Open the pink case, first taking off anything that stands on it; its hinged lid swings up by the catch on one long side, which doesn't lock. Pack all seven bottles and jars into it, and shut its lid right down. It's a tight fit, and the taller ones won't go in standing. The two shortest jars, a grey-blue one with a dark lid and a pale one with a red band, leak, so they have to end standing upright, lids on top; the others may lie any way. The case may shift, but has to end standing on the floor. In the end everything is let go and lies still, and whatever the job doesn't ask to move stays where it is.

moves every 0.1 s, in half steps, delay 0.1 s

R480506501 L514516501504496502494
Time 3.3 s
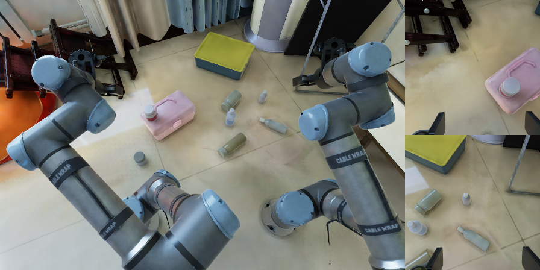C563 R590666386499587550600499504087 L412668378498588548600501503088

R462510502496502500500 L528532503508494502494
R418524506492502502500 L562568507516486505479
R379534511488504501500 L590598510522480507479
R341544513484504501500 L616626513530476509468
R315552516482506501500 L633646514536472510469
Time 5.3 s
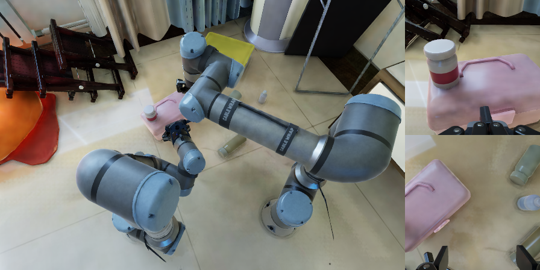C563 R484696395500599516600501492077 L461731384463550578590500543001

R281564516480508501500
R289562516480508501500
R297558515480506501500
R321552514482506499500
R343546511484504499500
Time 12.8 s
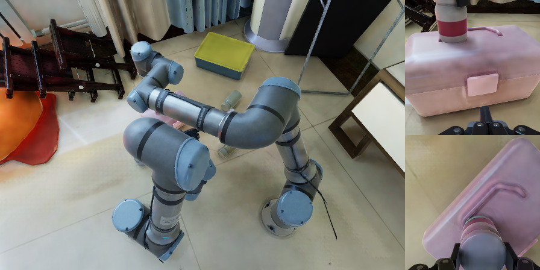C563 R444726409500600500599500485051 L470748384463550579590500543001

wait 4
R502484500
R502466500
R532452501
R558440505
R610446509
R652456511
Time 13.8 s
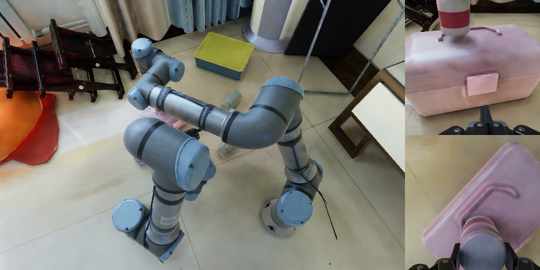C563 R448721409500600500599500485051 L470748384463550579590500543001

R682468512
R700474515
R710478514 L498512510
R714480514 L493524522
R716480514 L486540535
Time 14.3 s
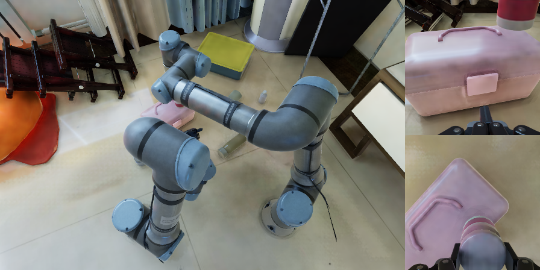C563 R476717412500600500599500485051 L470749384463550579590500543001

R716480514 L482554547
R706482513 L480554549
R696484513 L480550547
R672486510 L480542543
R650488509 L482534539
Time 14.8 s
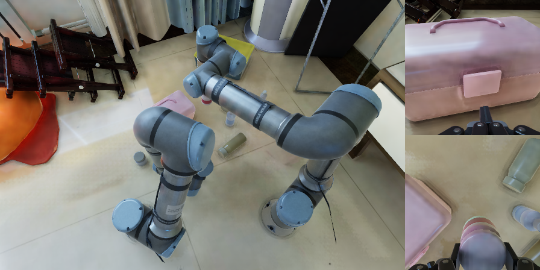C563 R507714414500600500599500485051 L468756391463550579590500543001

R616490505 L482528535
R590492504 L485524531
R558494503 L489516524
R536496502 L491510516
R520496499 L496492510498502500500
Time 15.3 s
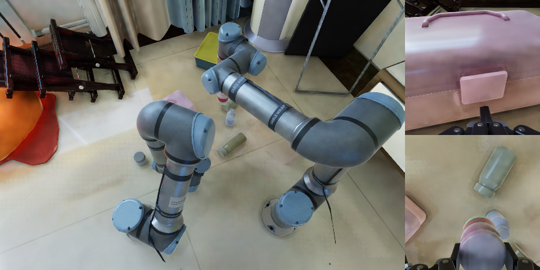C563 R521713415500600500599500485051 L466759395463550579590500543001

R510498498 L496476508
R506498498 L498458506
R504498498 L498446502
L496434504496500498500
L496426504
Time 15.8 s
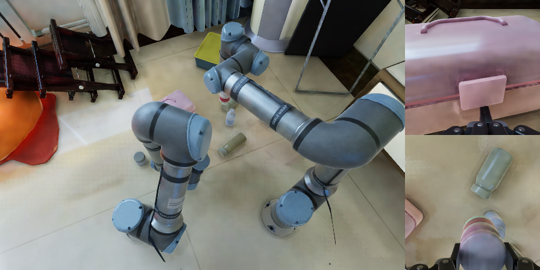C563 R522713415500600500599500485051 L465754396464550578591500542001

L487404513494500498500
L481384523494500498500
L470372537490500496500
L462364550486500493500
L449368564478500489500
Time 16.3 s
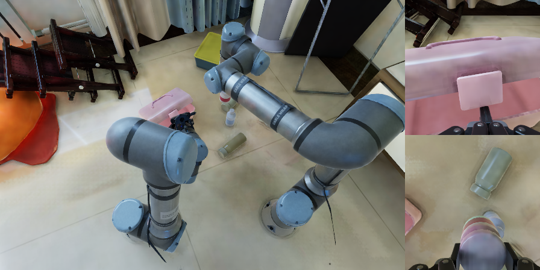C563 R523712415500600500599500485051 L463739400465554576591500542001

L441374573471500485500
L430386585465498482500
L424398593461498480500
L417416600459498480500
L413432606459500480500
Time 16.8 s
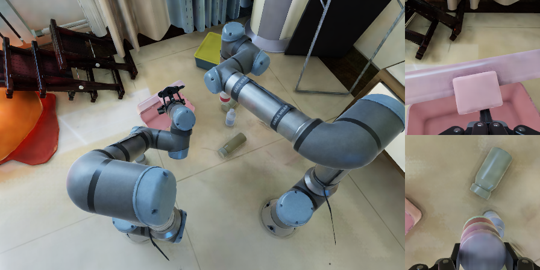C563 R523712415500600500599500485051 L454722413469569566591500542001

L415450602463500482500
L420464596465500482500
L432478581471500485500
L443488569475500487500
L460494548482500491500
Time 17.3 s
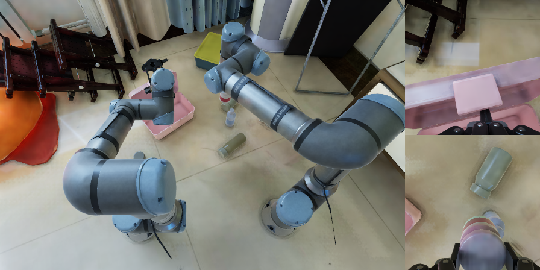C563 R523712415500600500599500485051 L442716427476582552591500542001

L473498531490500496500
L485500517
L492500508
L496500504
hold
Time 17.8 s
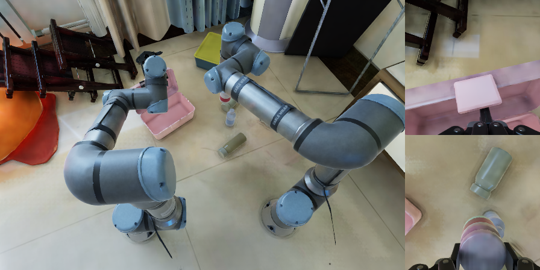C563 R523712415500600500599500485051 L439715431477585548591500542001

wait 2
L509494486
L519488471
R482504495 L530458455496500498500
R464510490 L539430444494500498500
R423518480 L503418440490500496514
R389528473 L465410442486500493511
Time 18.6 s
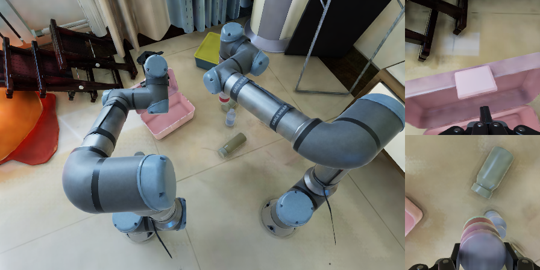C563 R520713414500600500599500485051 L442710426478586547591500542001

R354536463 L402434447482500491530
R328542458 L350458453480500489530
R312546453500498500490 L314478457478500489536
R302548449 L292492460478500489537
R298550447 L280500462478500489540
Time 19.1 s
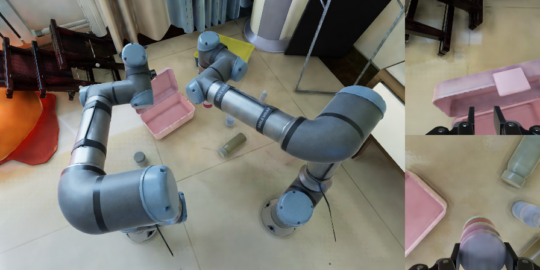C563 R496719409500600500599500486051 L423703419482591538591500542031

R296550447 L275502464476500489537
R296550447 L283508464478500489538
R296550447 L295516467478500489533
R306548449 L337534473480500489523
R314546451500498500490 L377550478482500491518
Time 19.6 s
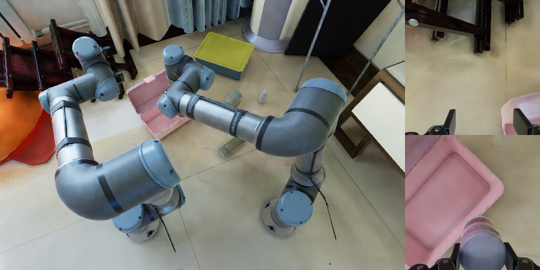C563 R466726401500600500599500486051 L391704414487596527591500542080

R338540457 L423556484486500493506
R360536464 L454556490488500493500
R391528471 L476542495492500496500
R417522476 L488528497
R447514484 L496518498
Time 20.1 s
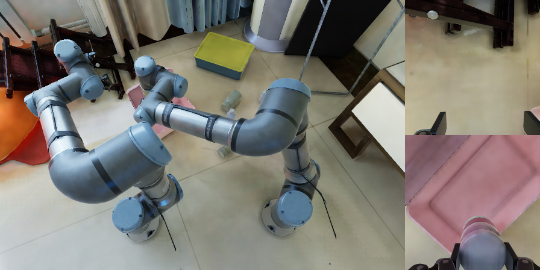C563 R444732396500600500599500487051 L381711412491597521591500542086

R468510491 L498510498
R484506493 L500506498
R492504498 L500504498
R496502498
hold
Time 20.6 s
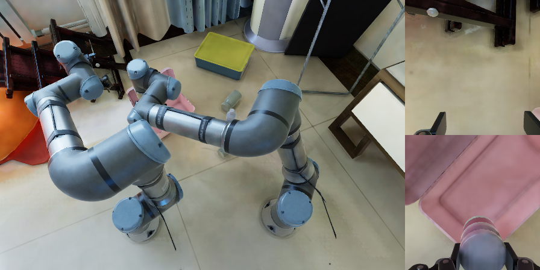C563 R440733395500600500599500487051 L381712412491598520591500542086

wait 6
R504514498508500498490
R506528496514500499490
R506554494516500499490
R506572494514500499490
R504582496510500500490
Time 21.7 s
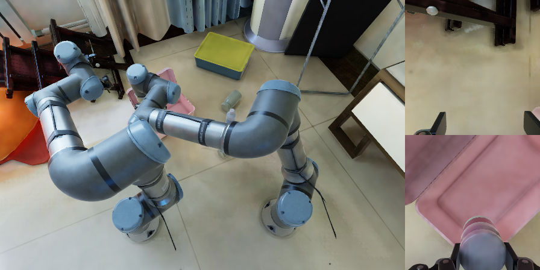C563 R440738394501600505599499487051 L381713412491598520591500542086

R502586498
R502580500
R502570500
R502560500
R502552500
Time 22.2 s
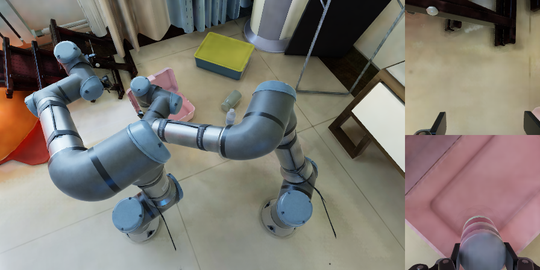C563 R441749394501600508599500487051 L381712412491598520591500542086

R500546500
R500542500
R500530500500500500514
R500520500500500500508
R502512500500500500508
